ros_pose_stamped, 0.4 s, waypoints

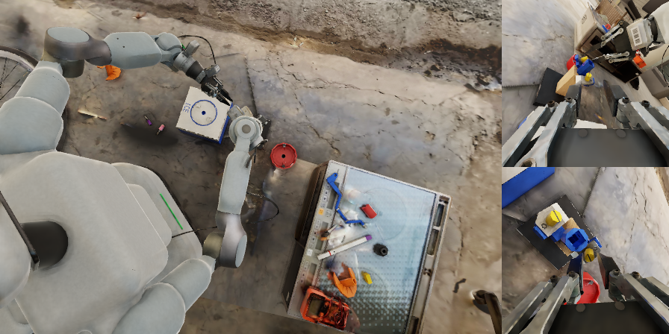R 512 95 158, 35 15 -93, 93 5 36, 22. L 455 232 202, 28 -91 -30, -63 -41 66, 32. Camera 319 -126 1253, 6 9 -99, 83 -56 0
right_pose: {position: {x: 0.5116, y: 0.0946, z: 0.1584}, orientation: {x: 0.668, y: 0.719, z: 0.176, w: 0.078}}
right_gripper: {position: 0.0219}
left_pose: {position: {x: 0.4553, y: 0.2323, z: 0.2016}, orientation: {x: 0.780, y: -0.205, z: 0.309, w: 0.504}}
left_gripper: {position: 0.0318}

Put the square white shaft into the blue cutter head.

right_pose: {position: {x: 0.4746, y: 0.0498, z: 0.2157}, orientation: {x: 0.697, y: 0.678, z: 0.233, w: 0.003}}
right_gripper: {position: 0.0434}
left_pose: {position: {x: 0.4552, y: 0.2323, z: 0.2016}, orientation: {x: 0.780, y: -0.206, z: 0.309, w: 0.503}}
left_gripper: {position: 0.0307}
